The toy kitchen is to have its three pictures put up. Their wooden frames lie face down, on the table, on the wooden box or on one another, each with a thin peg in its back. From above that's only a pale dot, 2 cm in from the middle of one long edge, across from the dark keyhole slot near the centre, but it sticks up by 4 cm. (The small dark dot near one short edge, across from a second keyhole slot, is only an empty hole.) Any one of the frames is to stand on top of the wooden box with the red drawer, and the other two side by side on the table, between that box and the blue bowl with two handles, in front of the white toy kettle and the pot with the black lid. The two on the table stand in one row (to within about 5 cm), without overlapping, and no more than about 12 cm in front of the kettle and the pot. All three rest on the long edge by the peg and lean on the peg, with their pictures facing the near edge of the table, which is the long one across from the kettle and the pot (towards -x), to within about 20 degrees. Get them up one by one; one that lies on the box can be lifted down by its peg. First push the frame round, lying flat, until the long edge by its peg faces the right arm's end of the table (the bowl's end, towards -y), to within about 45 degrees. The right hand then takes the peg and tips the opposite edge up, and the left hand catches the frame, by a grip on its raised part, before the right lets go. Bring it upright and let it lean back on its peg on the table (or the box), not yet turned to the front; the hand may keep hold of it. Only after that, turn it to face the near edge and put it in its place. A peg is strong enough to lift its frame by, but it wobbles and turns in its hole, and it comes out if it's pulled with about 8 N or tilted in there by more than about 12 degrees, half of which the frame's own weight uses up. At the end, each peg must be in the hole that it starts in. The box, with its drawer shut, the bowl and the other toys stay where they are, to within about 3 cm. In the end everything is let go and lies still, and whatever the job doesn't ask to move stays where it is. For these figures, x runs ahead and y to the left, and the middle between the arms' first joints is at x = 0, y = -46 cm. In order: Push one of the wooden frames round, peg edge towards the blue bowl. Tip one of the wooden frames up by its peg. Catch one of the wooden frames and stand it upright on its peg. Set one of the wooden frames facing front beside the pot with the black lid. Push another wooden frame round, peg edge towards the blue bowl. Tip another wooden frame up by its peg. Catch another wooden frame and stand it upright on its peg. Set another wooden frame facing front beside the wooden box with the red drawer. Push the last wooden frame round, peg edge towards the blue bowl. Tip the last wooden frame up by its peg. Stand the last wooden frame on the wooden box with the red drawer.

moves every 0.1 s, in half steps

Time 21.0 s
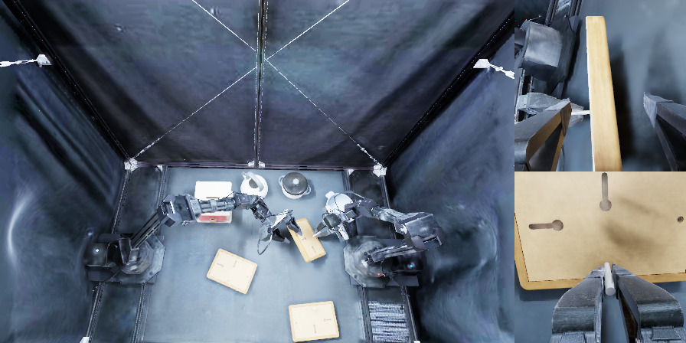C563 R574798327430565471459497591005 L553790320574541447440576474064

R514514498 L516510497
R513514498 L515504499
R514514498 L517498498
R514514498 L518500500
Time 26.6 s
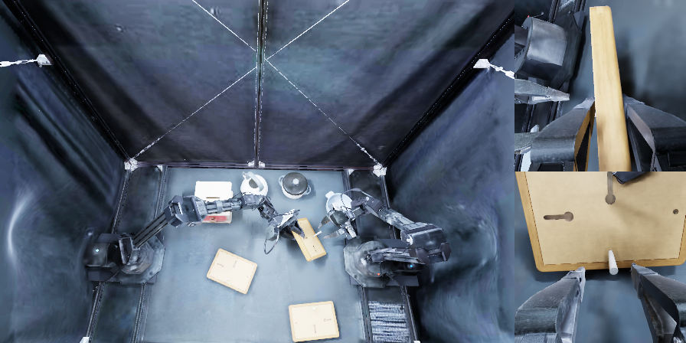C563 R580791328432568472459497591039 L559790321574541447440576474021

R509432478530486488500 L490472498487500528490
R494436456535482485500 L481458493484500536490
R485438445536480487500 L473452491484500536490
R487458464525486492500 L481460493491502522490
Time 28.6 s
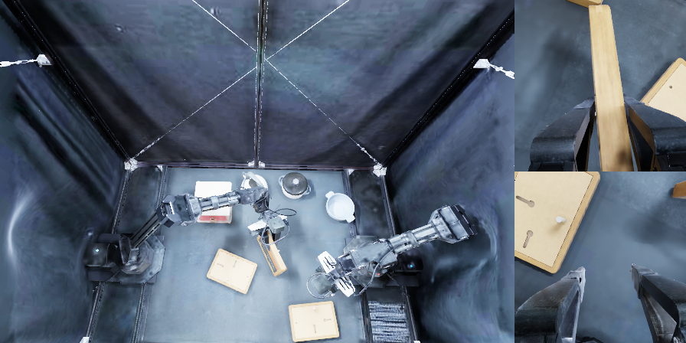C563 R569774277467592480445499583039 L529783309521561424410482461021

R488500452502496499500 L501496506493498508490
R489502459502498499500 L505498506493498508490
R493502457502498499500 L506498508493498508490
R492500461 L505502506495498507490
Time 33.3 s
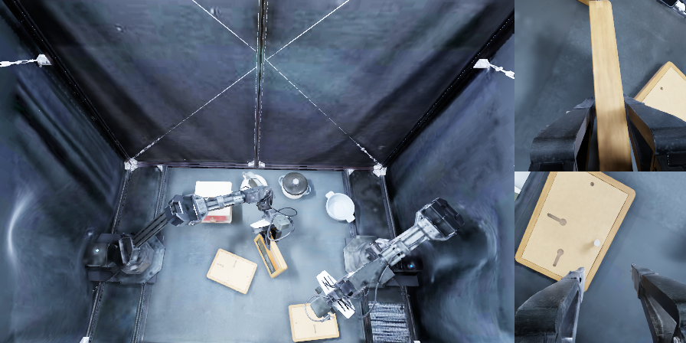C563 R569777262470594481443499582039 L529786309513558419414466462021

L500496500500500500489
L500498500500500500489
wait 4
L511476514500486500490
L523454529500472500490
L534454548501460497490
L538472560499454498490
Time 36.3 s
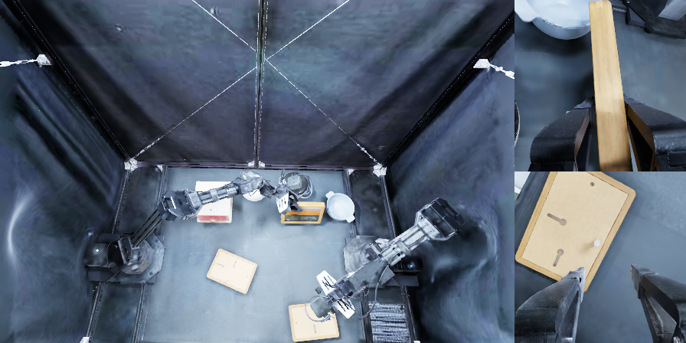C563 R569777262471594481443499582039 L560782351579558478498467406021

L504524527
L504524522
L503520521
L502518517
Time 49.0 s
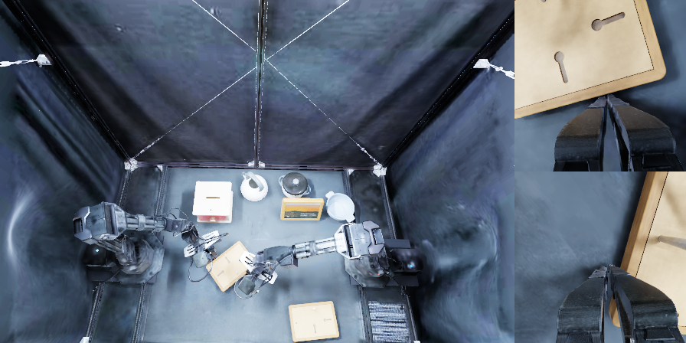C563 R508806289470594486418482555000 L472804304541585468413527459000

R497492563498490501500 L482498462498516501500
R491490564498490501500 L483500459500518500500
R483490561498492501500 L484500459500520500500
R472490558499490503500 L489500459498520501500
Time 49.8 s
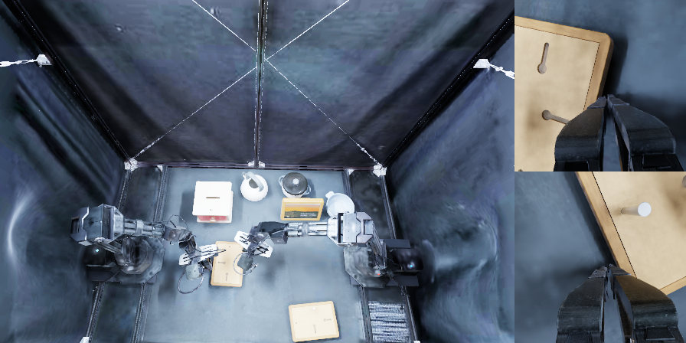C563 R503805308473595481410483541000 L468805291533585460406526478000

R455492540499484503500 L517500461500518500500
R452492534498482501500 L518498464500516500500
R447492528498480501500 L519498466500512500500
R444492522499478503500 L522496467499510498500
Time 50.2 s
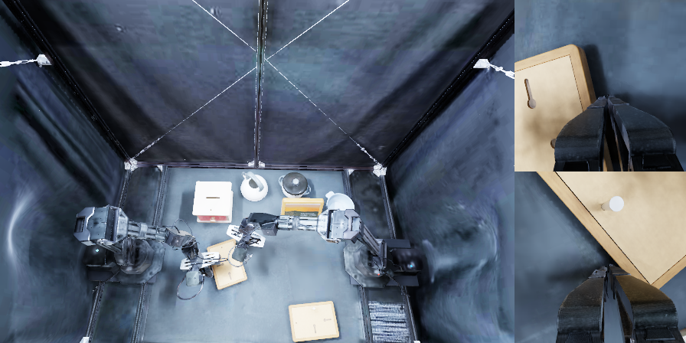C563 R496806315476595478406483530000 L469805285529585457404526487000

R462478514499486503500 L513468476496508495500
R481464502498494501500 L506438488492504493500
R489456501 L500424496492502493500
R495450494496500502500 L501440502487502482500
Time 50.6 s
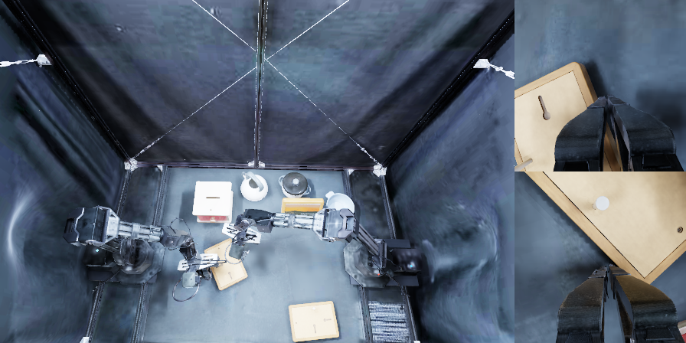C563 R493803316478595476405485526000 L469796282530582452405529490000

R494438492494506501500 L501460506480502472500
R490434483491508500500 L502472514479496466500
R489436477488510499500 L505476520479488466500
R487446473488512499500 L508476525484484463500
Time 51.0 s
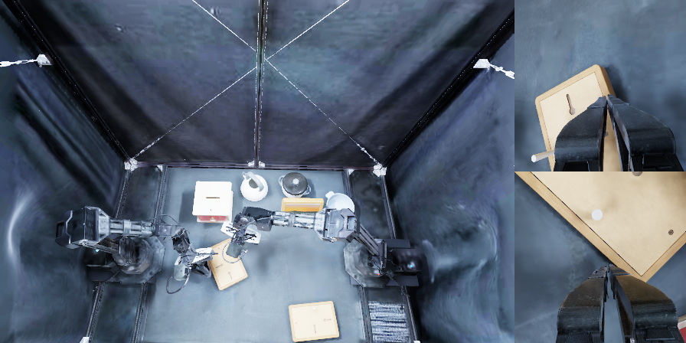C563 R493797314480594473406490532000 L469790285547569445414549487000

R488454470488512497500 L510476531489482463500
R489456468488510497500 L513478536494480465500
R488464466488508499500 L510480535497482470500
R488470470491506500500 L508484530498484477500
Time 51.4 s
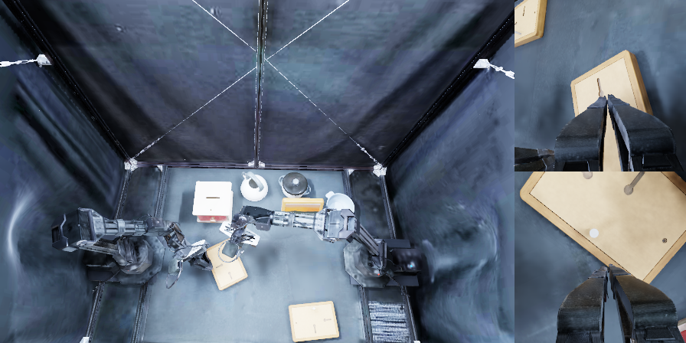C563 R493793311481593469408494539000 L471787290564556448427565480000

R491476473491504500500 L505488524498486483500
R491478478493502499500 L505492520498488487500
R494484478493502499500 L504496518500490491500
R493484481 L502496519500490491500
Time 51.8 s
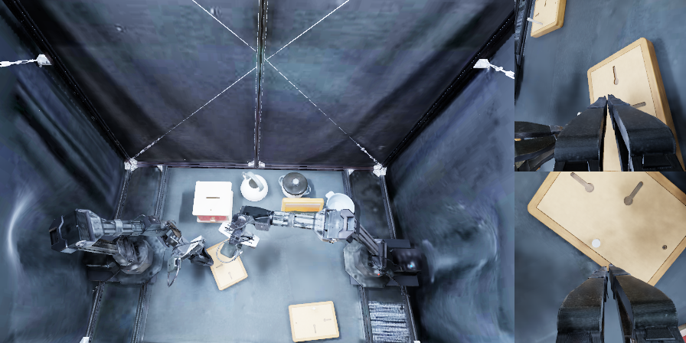C563 R492791308481592465409497542000 L472785294574550454436573477000

R493484481496502500500 L502496517500490491500
R493484481495502498500 L501496515498490492500
R492486484 L501498511497494495500
R492488484 L501500506
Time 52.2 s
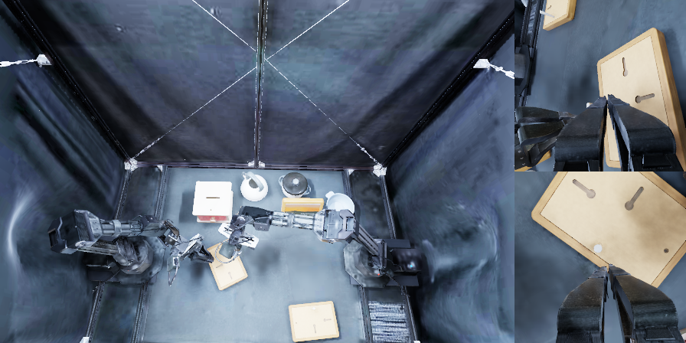C563 R492791307482592464410499543000 L473783297578546458441577476000

R494488487
R494488487
R494490487
R494492487 L498504501
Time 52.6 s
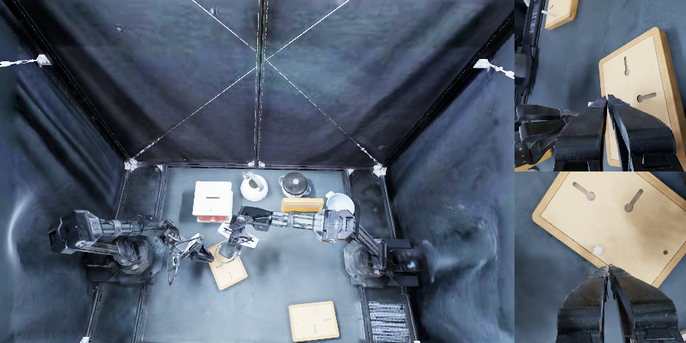C563 R492790306482591464410499543000 L473783297578546458442577475000

R496492491
R498496496
R497498499
R500496500
hold
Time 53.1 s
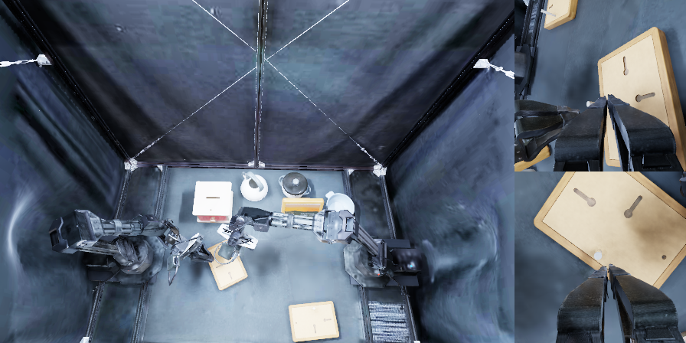C563 R491789306482591463410499543000 L473784297578546458441577475000

hold
hold
R500500500500500500540 L501500502500498500540
R502502499500500500540 L501500497500500500540
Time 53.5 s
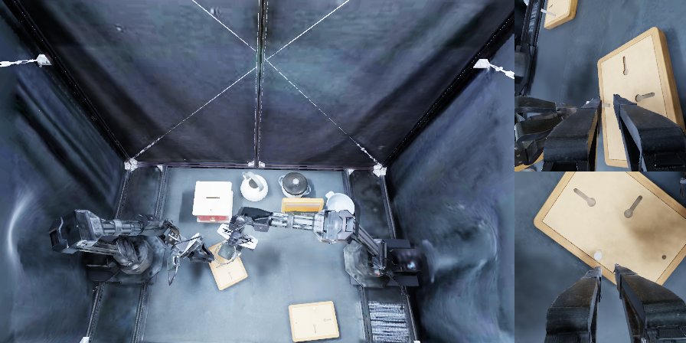C563 R491789306482591463410499543010 L473784297578546458441577474010

R500500500500500500530 L500500500500500500540
R500500500500500500510 L501500497500500500534
L499500498500500500521
L501500497500500500509
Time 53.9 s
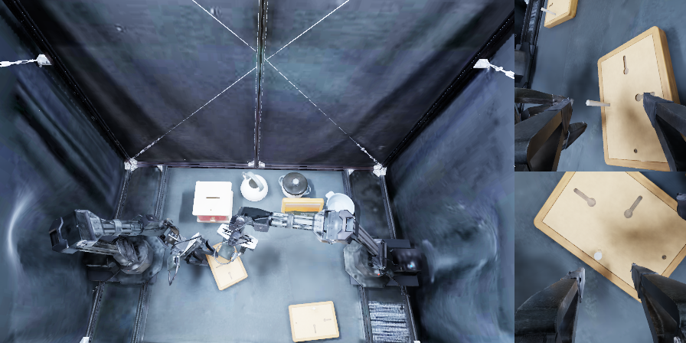C563 R491789306482591463410499543040 L473784297578546458441577474063

hold
hold
hold
hold
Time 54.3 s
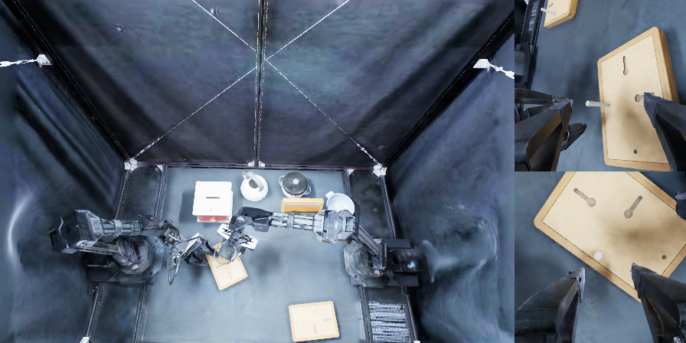C563 R491789305482591463410499543040 L473784297578546458441576474064

R503508492500496500500
R506516486500494500500
R506528484500494500500
R505538487
R505528491
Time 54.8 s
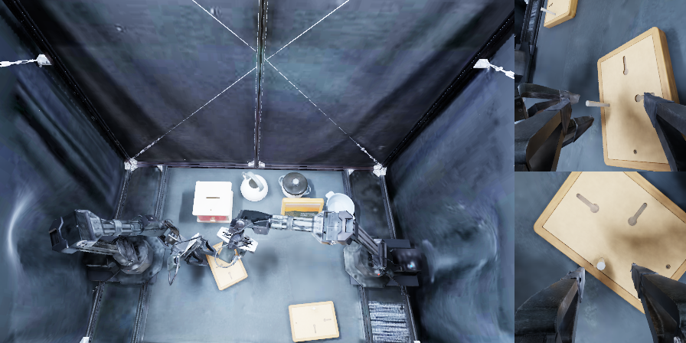C563 R491792303481591463409498541040 L473784297578546458441576473064

R504532494
R505534493
R506536495
R507526497
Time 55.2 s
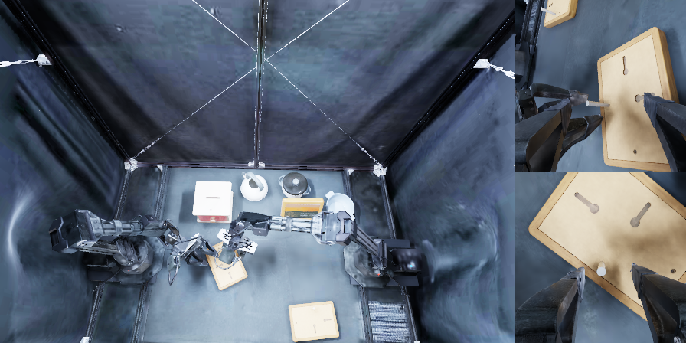C563 R491795303481591463409498541040 L473784297578546458441576473064

R505524497
R505526496
R505530493
R506530495
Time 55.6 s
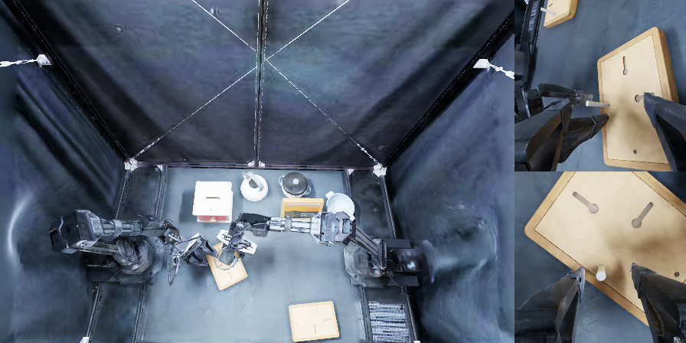C563 R490798302481591463409498541040 L473784297578546458441576473064

R506524495
R505518497
R506514499
R507514497
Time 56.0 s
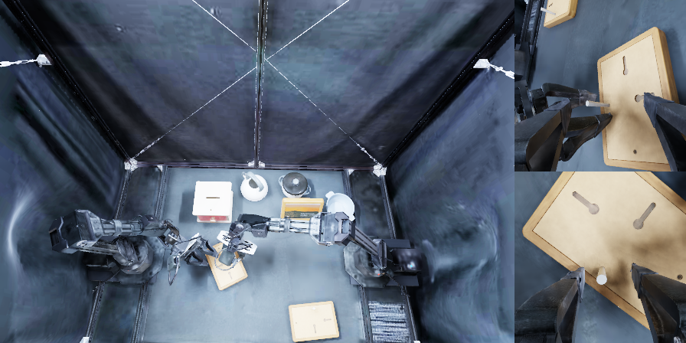C563 R490799302481591463409498541040 L473784297578546458441576473064

R508514498
R508512498
R505510497
R503504501
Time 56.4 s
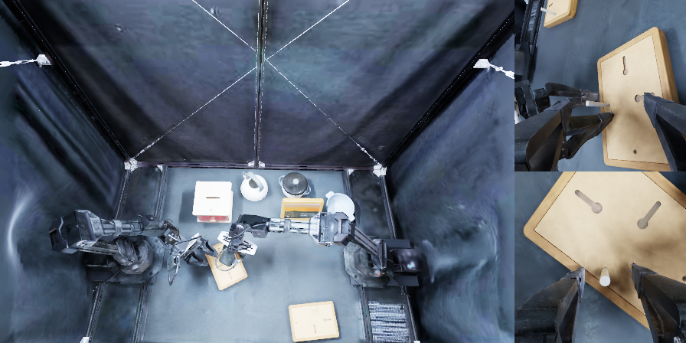C563 R491800302482591463408499540040 L473784297578546458441576473064

R502502499
hold
hold
hold
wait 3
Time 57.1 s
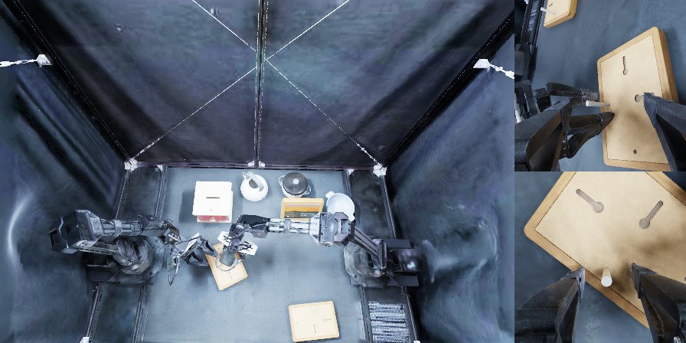C563 R491800302483591463408499540040 L473784297578546458441576473064

R500500500500500500460
R498498501500500500460
R500498500500500500475
R498500501500500500494
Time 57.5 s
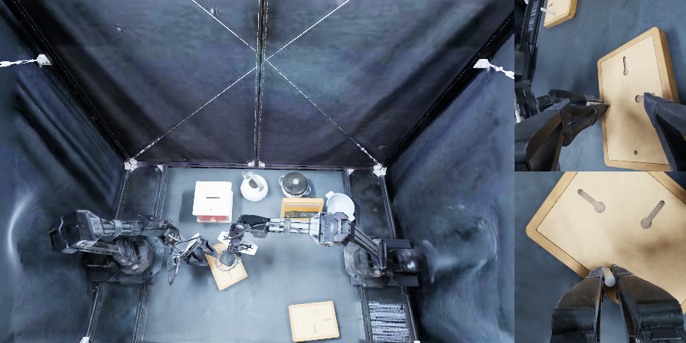C563 R491800302483591462408499540005 L473784297578546458441576473064

hold
hold
hold
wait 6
R504498503494500514496
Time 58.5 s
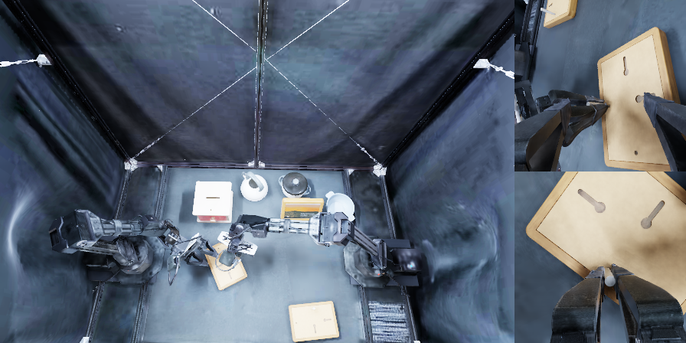C563 R491800302482591462408498539005 L473784297578546458441576474064

R508496503486500527496
R515492508483502533496
R519492511481504534496 L501500497
R521492512481504534496 L503500496
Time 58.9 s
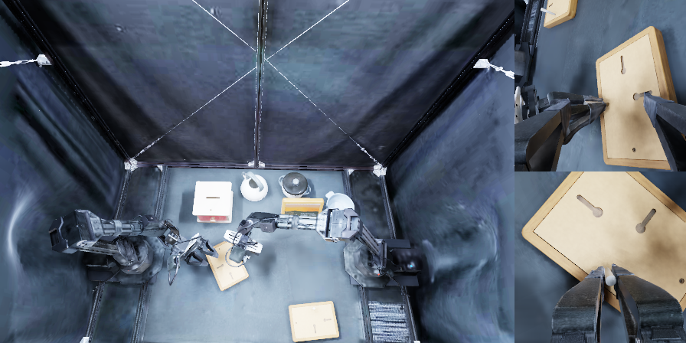C563 R492800301465581453409483538005 L473784297578546458441576473064

R520492515481506534496 L505500496500498500500
R523494516479506535496 L503500496
R523496516479506535496 L503500496500496500500
R525498515478506533496 L503500496
